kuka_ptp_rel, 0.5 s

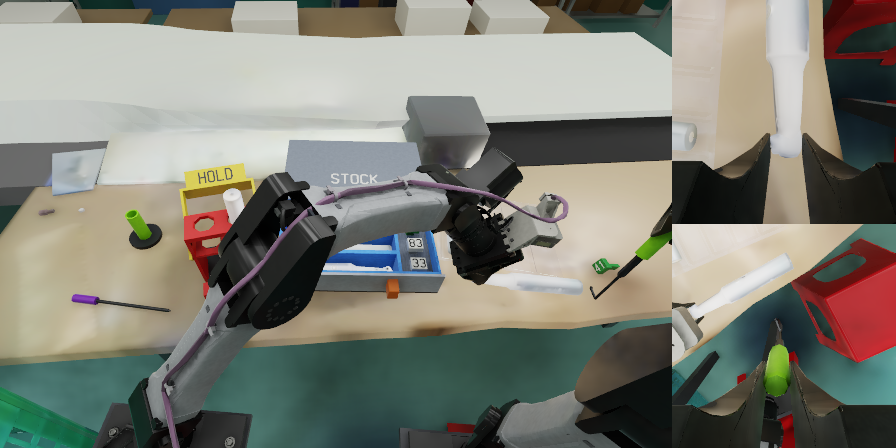R joints -39 85 110 -87 -6 -10, 222 -393 312, 44 -21 -87, -45 -89 -1, 17. L joints -55 131 113 -36 24 28, 282 -255 93, -1 -67 -74, -100 0 2, 23. Camera -69 -6 628, 64 3 -77, 7 -100 2

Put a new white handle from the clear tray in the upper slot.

R: GRIP(0.0)
L: PTP_REL {A1 7.03, A2 -11.14, A3 -5.45, A4 -8.96, A5 3.12, A6 6.52}
L: GRIP(0.0)
